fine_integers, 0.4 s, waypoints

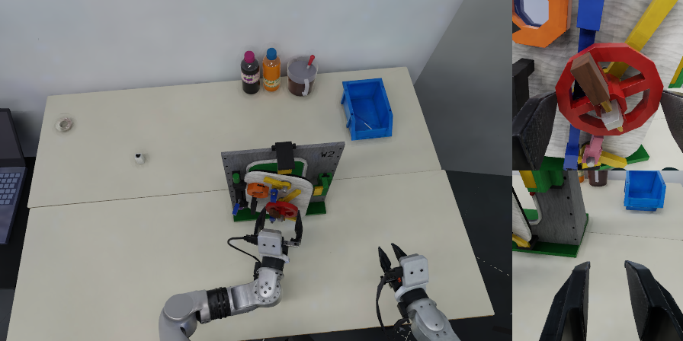R 271 -264 180, 93 15 -33, 16 -99 0, 25. L 377 -42 176, 96 -27 1, -27 -95 16, 74. Camera 79 22 1017, 44 -2 -90, -8 -100 -2
27056,-26351,18024,-24757,-2002,-17652,2547,37662,-4220,17643,20180,-1082,19850,7368

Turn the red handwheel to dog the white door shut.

27062,-26342,18023,-24751,-1998,-17652,2552,39162,-4966,17793,20855,375,20859,6100
